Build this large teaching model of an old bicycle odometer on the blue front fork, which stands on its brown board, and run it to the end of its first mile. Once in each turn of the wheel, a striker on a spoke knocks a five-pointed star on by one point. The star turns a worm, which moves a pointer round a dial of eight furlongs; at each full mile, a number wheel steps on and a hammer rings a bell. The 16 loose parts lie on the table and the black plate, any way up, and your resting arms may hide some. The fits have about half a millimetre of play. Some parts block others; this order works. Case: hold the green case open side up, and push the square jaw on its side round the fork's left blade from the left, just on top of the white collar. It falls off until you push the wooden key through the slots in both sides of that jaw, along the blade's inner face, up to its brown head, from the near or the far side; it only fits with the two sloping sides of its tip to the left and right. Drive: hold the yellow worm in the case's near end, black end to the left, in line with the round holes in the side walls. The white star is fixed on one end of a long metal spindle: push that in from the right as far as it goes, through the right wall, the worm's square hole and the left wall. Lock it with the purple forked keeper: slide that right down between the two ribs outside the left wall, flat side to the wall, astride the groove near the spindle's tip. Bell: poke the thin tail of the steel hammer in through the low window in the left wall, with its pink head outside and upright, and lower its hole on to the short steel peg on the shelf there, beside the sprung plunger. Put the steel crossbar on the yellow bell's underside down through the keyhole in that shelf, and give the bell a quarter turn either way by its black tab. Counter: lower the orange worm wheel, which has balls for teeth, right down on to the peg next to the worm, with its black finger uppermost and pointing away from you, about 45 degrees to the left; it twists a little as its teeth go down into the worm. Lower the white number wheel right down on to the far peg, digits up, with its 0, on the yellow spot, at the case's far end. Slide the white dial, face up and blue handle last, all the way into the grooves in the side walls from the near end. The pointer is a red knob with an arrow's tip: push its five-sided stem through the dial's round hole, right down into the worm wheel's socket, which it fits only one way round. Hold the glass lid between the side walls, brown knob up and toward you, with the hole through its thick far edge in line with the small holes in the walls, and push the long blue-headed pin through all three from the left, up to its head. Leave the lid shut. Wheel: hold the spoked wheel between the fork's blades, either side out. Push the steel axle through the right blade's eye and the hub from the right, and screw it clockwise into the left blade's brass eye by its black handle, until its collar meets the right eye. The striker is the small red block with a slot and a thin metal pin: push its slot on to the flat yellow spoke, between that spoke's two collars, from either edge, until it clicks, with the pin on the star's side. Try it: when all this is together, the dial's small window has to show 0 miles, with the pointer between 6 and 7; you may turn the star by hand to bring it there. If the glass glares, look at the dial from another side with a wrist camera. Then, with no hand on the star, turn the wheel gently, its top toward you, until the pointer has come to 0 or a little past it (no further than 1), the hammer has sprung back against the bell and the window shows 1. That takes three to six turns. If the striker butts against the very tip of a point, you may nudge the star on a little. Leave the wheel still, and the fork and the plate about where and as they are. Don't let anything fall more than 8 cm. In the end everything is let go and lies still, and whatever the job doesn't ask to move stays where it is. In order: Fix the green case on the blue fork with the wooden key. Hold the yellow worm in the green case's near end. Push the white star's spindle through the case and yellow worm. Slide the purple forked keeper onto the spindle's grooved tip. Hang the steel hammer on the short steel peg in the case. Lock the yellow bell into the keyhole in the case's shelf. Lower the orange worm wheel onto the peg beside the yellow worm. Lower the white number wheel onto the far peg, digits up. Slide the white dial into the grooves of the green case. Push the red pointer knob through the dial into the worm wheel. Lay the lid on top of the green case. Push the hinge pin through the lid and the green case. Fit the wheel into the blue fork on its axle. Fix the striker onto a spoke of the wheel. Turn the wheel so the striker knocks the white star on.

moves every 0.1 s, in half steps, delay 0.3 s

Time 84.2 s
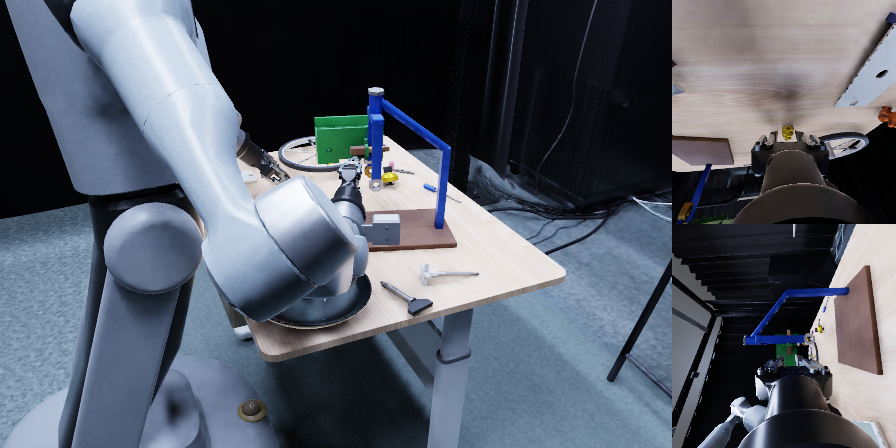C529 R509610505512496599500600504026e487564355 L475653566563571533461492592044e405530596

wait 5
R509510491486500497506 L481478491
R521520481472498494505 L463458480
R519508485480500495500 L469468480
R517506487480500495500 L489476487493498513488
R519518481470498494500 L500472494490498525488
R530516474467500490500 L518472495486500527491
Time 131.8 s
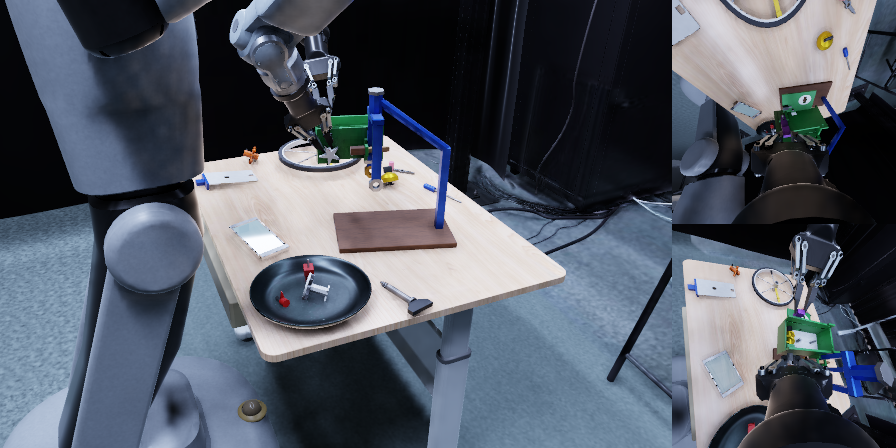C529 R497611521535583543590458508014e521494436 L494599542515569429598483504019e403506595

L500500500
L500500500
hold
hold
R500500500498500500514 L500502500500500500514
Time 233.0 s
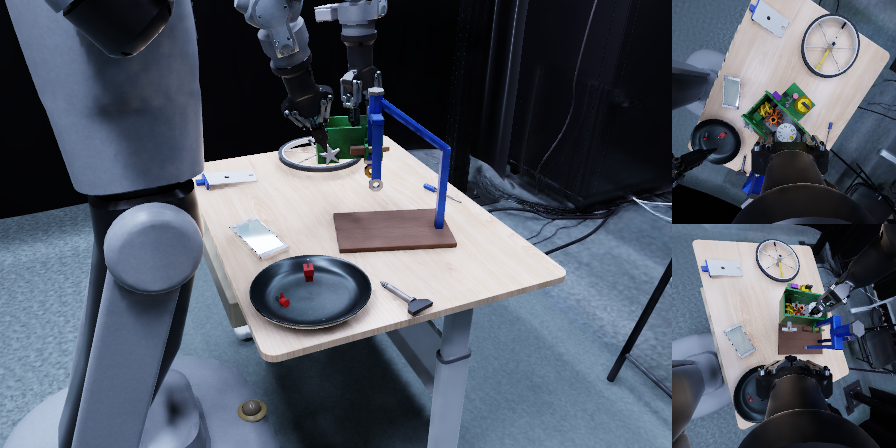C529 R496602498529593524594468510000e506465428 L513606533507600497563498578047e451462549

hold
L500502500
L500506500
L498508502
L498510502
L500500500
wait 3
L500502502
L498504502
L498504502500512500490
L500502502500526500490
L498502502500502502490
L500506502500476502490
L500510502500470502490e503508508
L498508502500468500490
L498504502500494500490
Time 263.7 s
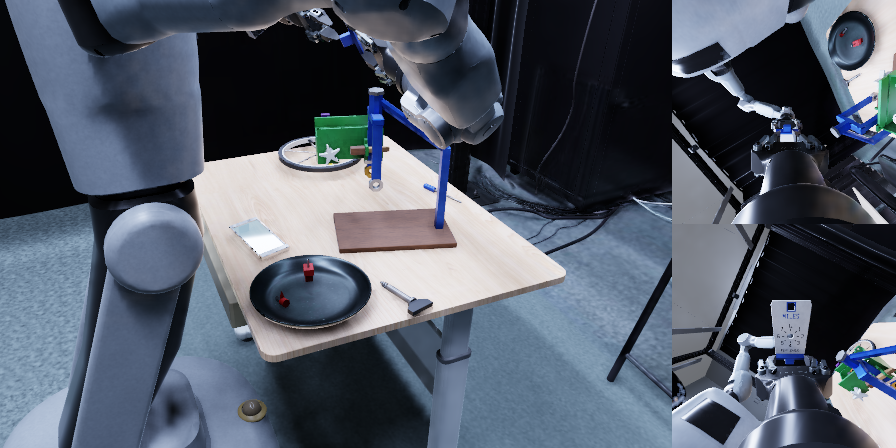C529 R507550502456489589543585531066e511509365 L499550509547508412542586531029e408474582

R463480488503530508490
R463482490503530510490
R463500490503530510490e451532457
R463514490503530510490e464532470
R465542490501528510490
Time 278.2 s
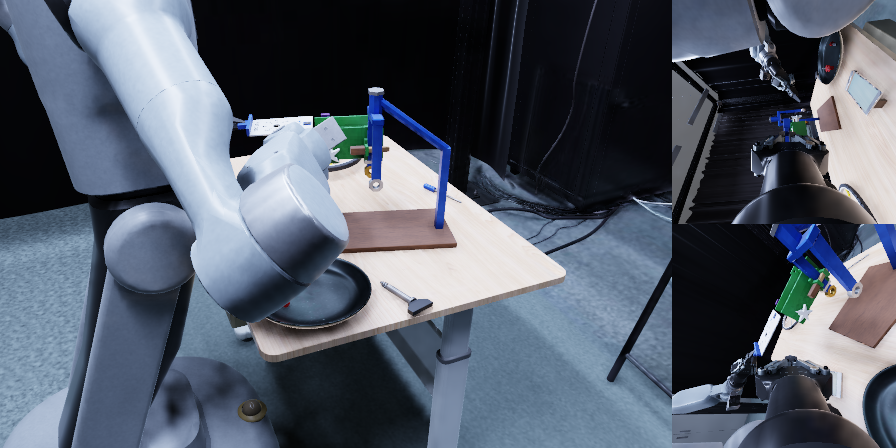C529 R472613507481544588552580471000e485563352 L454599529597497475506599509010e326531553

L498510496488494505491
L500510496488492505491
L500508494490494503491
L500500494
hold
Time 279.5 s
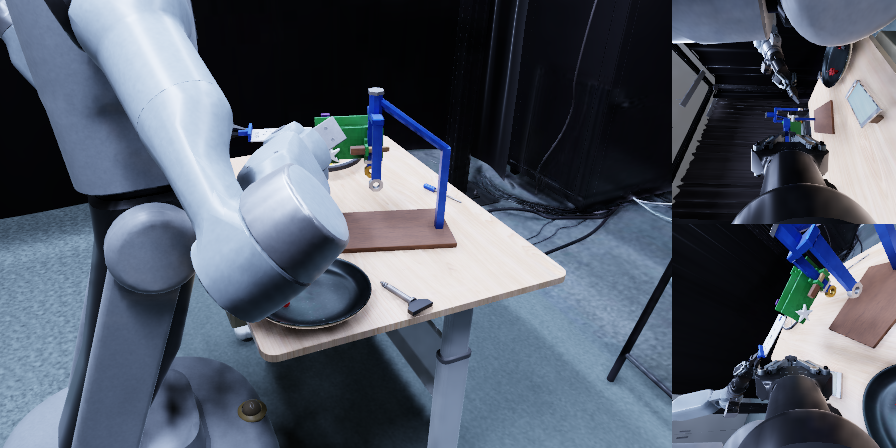C529 R472613507481544588552580471000e485563352 L454602528598499483500600497010e324533550

L508500499
L506502498
L508504499
L510504499
L512502499
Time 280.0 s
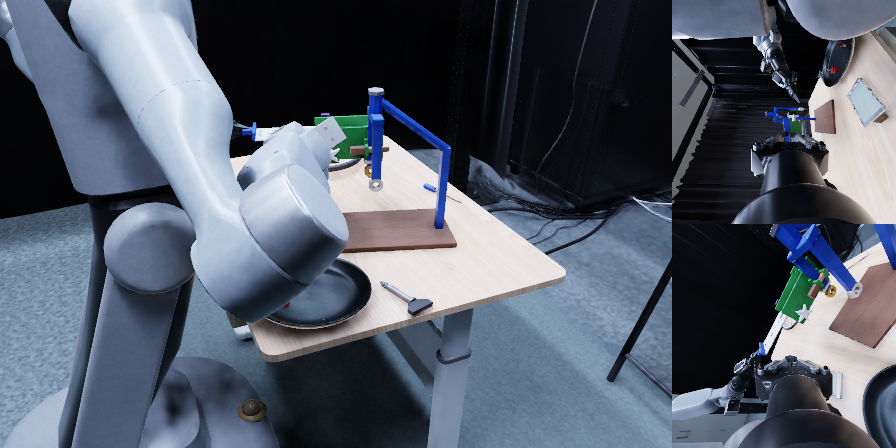C529 R472613507481544588552580471000e485563352 L456602528598499483500600497010e325534550

L512502499
L508502499
L508502499
L512500499
L510500497
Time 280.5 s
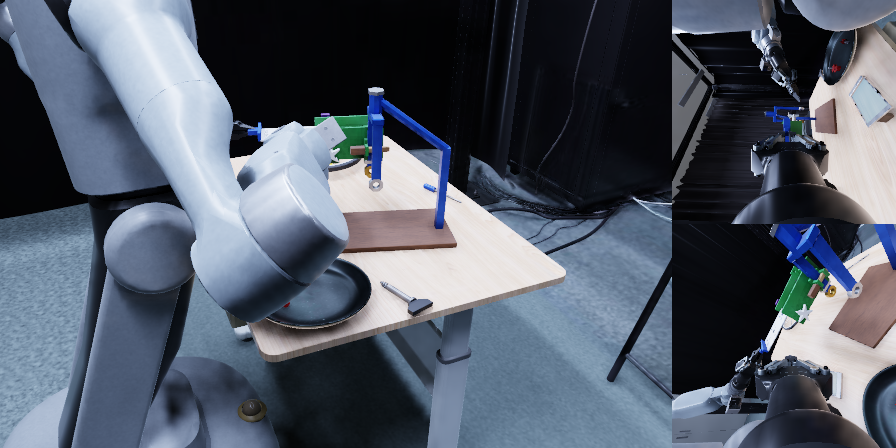C529 R472613507481544588552580471000e485563352 L459602528599499483500600497010e325536551

L508500497
L512502499
L512500499
L512500499
L512500499
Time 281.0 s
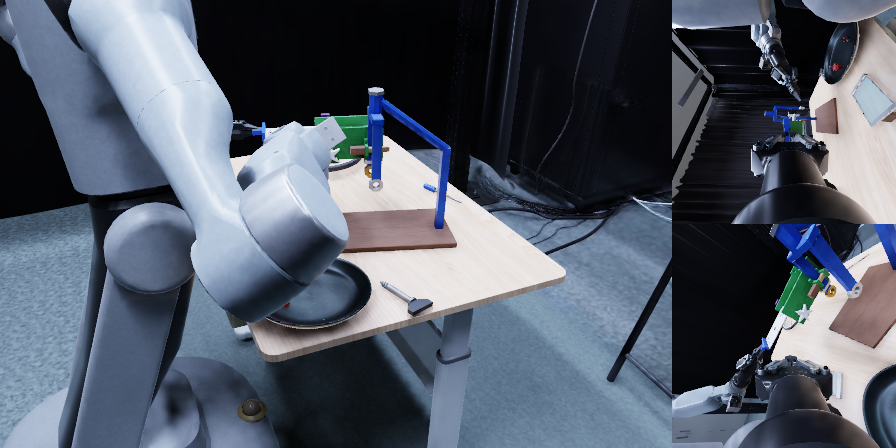C529 R472613507481544588552580471000e485563352 L461602529599499483500600497010e326538551

L512500499
L512500499
L514500499
L514500499
L514500499
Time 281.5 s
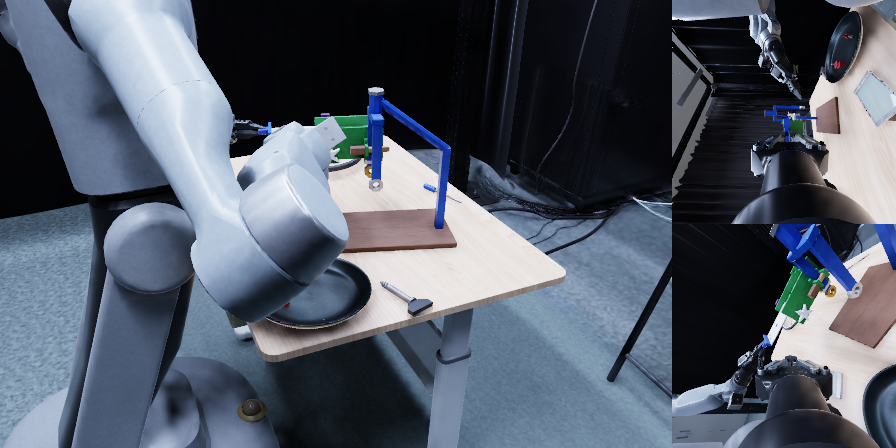C529 R472613507481544588552580471000e485563352 L464602529599499483500600497010e327540552

L514500499
L512500499e509504511
L512500499e509504511
L514500499
L512500499
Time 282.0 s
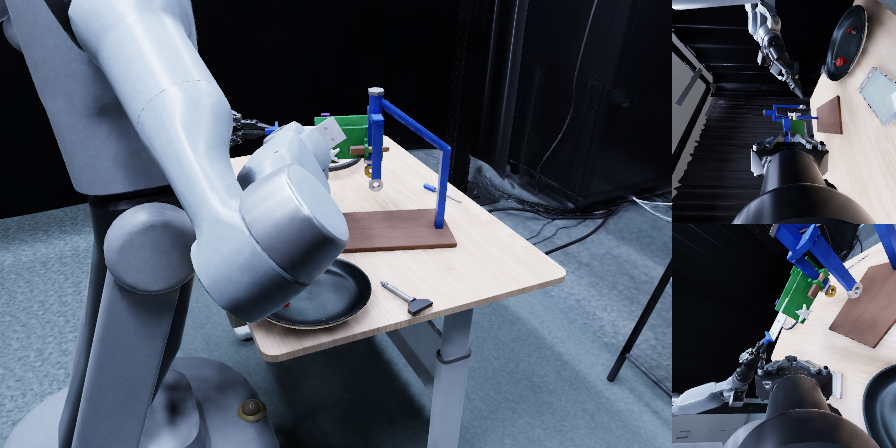C529 R472613507481544588552580471000e485563352 L468602529599499483500600497010e328542552

L512500499
L514500499
L514500499
L512500499
L512500499
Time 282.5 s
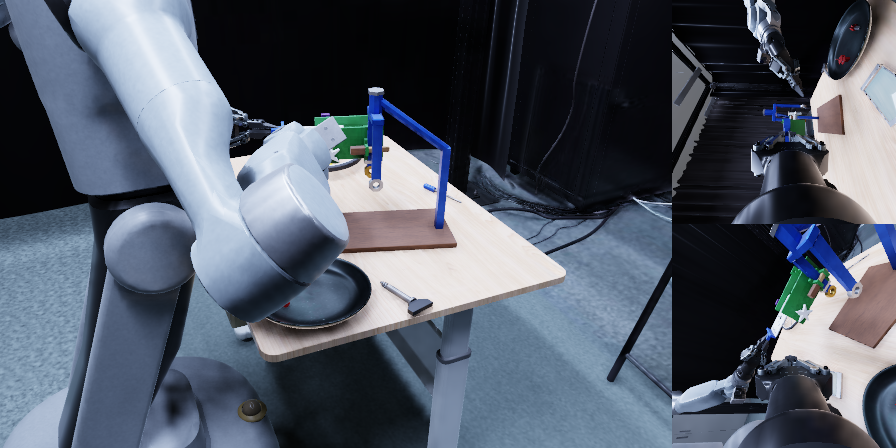C529 R472613507481544588552580471000e485563352 L471602530599499483500600497010e329544554

L512500499
L514500499
L514500499
L512500499
L512500499
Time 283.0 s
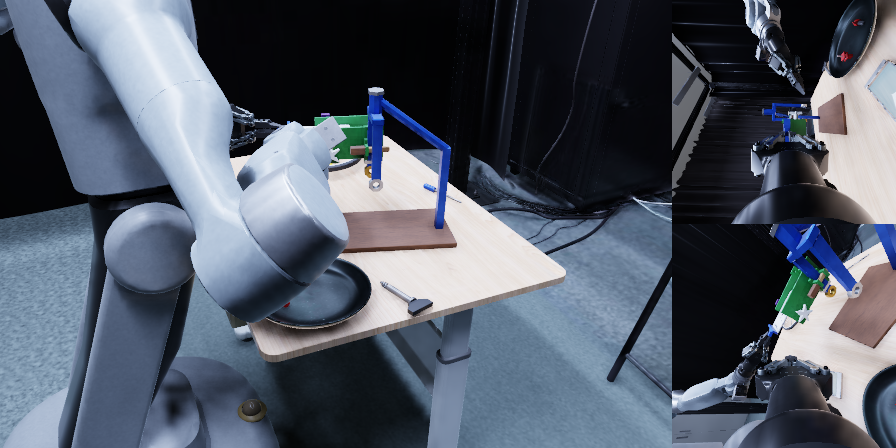C529 R472613507481544588552580471000e485563352 L474602530599499483500600497010e330547554

L512500499
L512500499
L512500499
L514500499
L512500499
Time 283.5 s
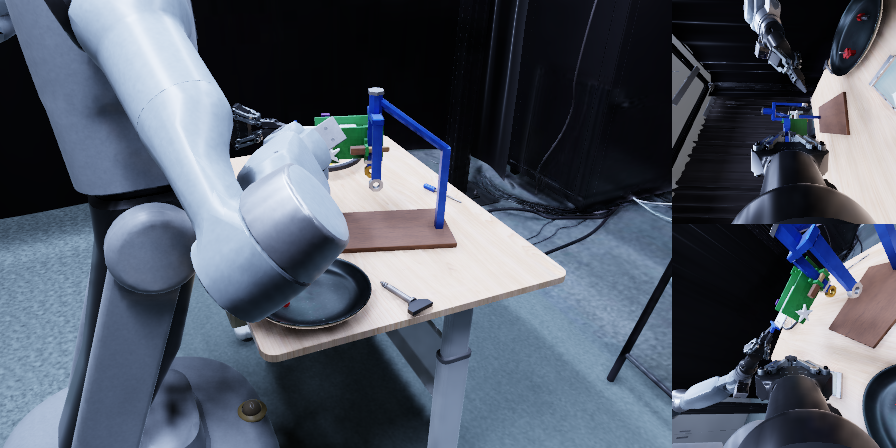C529 R472613507481544588552580471000e485563352 L477602530599499483500600497010e332549554

L512500499
L512500499
L512500499
L512500499
L514500499e509506509
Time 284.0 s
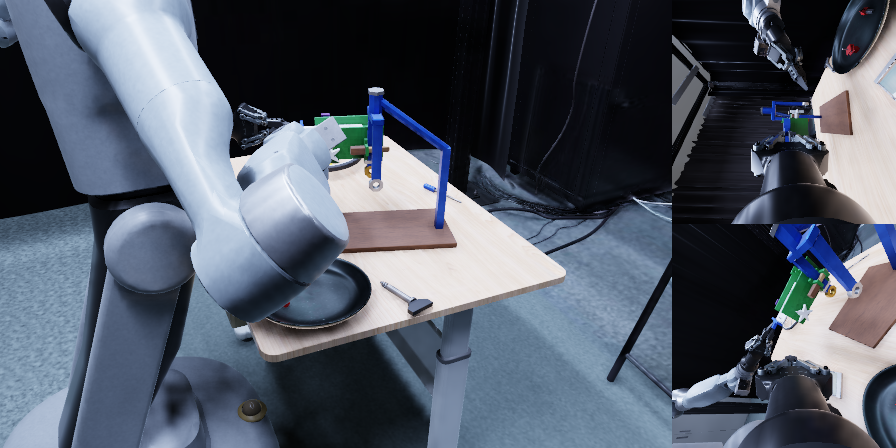C529 R472613507481544588552580471000e485563352 L480602531599499483500600497010e333552555

L514500499e509506509
L512500499
L512500499
L510500499
L510500499
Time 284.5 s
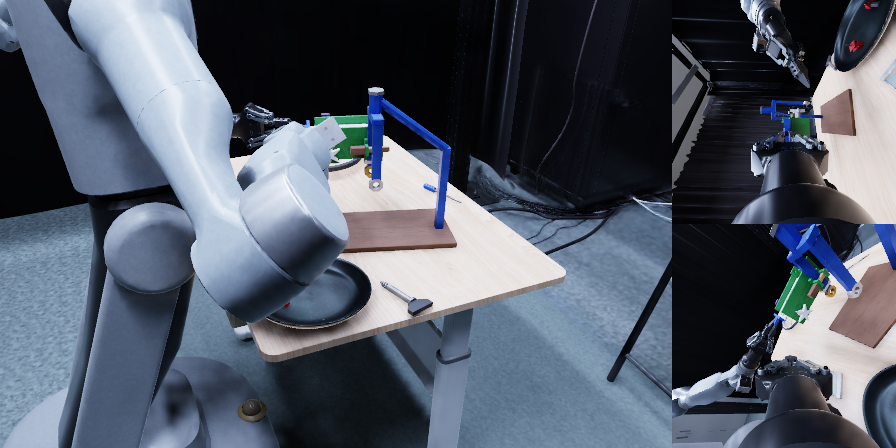C529 R472613507481544588552580471000e485563352 L484602531599499483500600497010e335554556

L510500499
L512500499
L512500499
L512500499
L512500499
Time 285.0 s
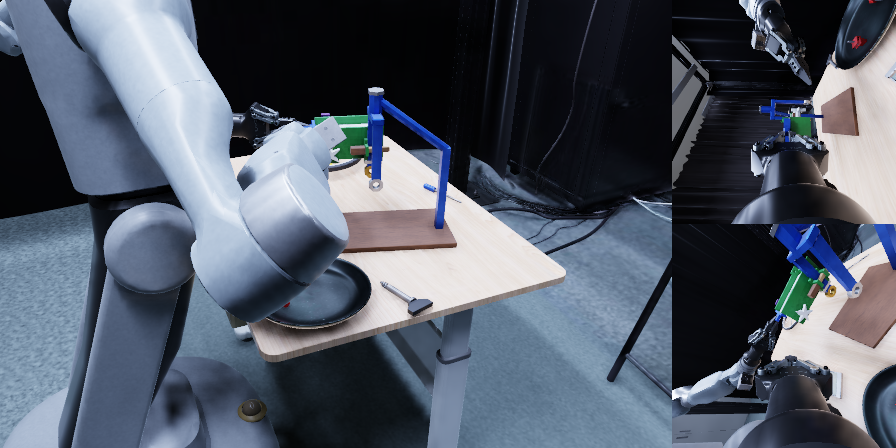C529 R472613507482544588552580471000e485563352 L487602531599499483500600497010e336556556

L500500500
L500500500
hold
hold
hold
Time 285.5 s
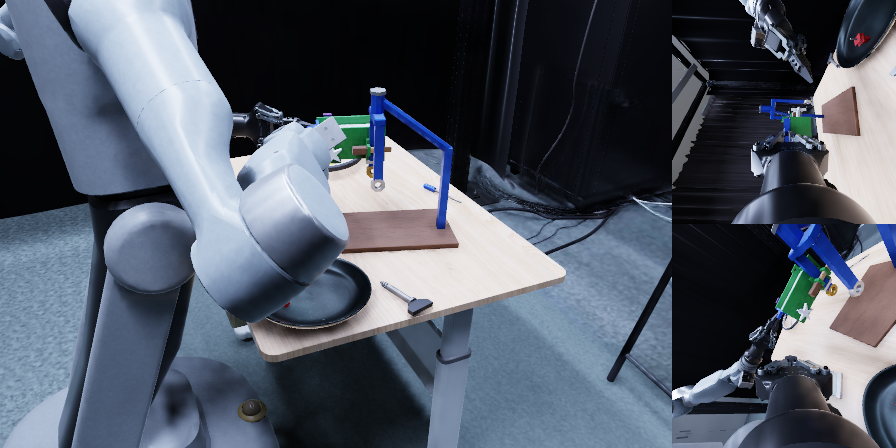C529 R472613507482544588552580471000e485563352 L488602531599499483500600497010e337558556

hold
L500500500500500500514
L500500500500500500514
L500500500500500500511
hold
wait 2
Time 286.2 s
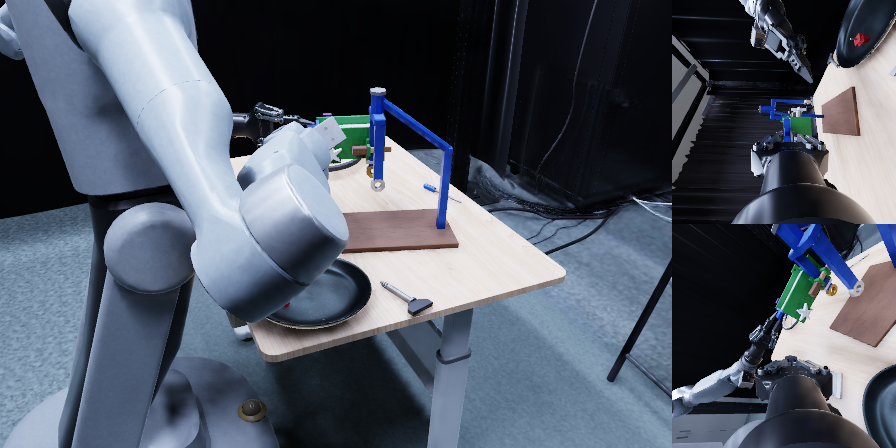C529 R472613507481544588552580471000e485563352 L488602531598499483500600497020e337558556

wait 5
R501510482493490490525
R502520464489478481525
R505522458490474475519
R505524458490474475505
R505524458488474477500
R507522457488474477500
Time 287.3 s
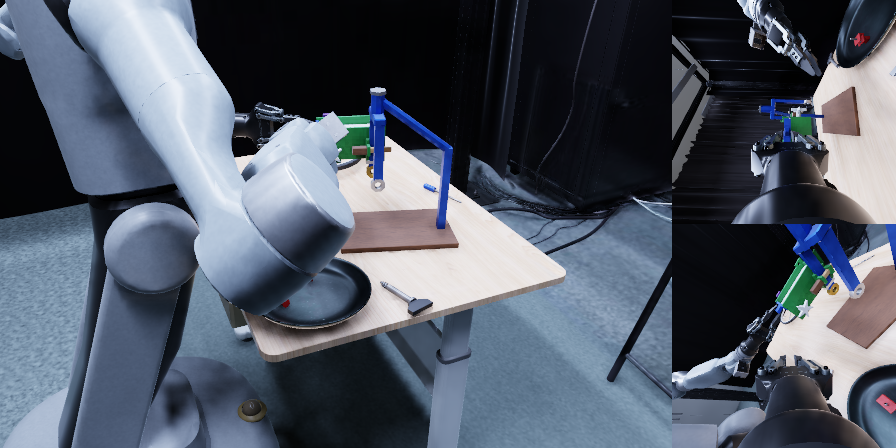C529 R471615502477550583563573474022e487560351 L488602531598499483500600497022e337558556

R507524457488476477500
R505524458488476477500e526464502
R501522458488474477500e528462504
R503520458486472477500
R501520458489472479500
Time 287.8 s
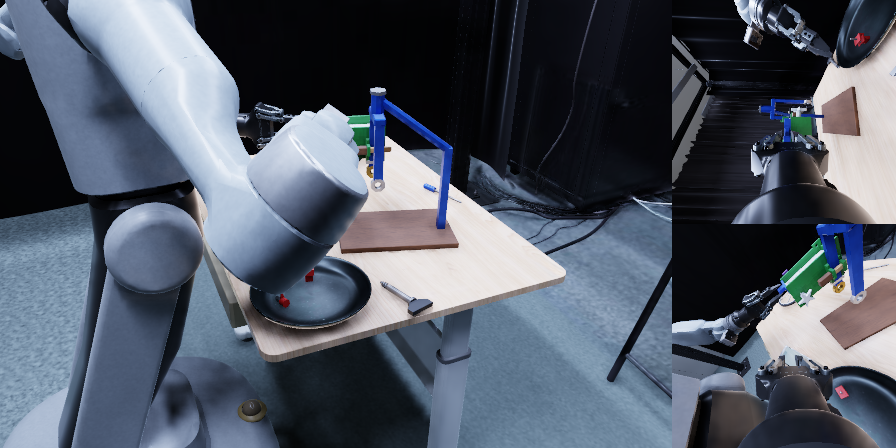C529 R473622491471564571582554484024e490553350 L488602531598499483500600497022e337558556

R501520460490474477500
R501522458488474477500e531454510
R499520458488472477500e541444517
R505520458488474477500
R501520458488474477500
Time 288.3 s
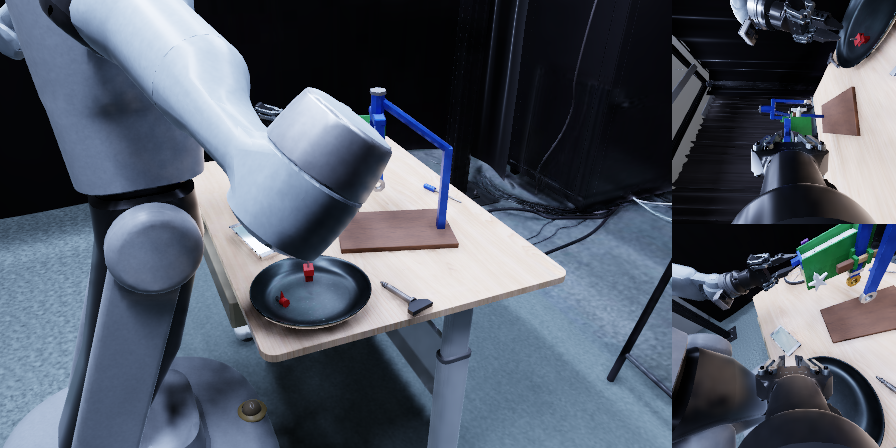C529 R474628480471578556594534502024e495545351 L488602531598499483500600497022e337558556

R499520458488472477500
R499520458488472477500
R501522456488472477500
R501522456486472477500e543438547
R501520460489476479500e544440553
